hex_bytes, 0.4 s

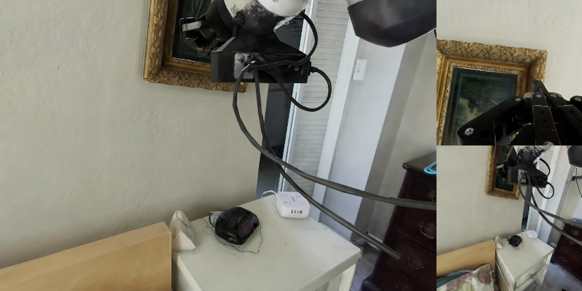R -29 -2 501, -42 34 84, -90 0 -44, 0. Camera 517, 1 34 94, 100 -4 0

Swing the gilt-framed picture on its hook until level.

7C48B193A800800800FFF
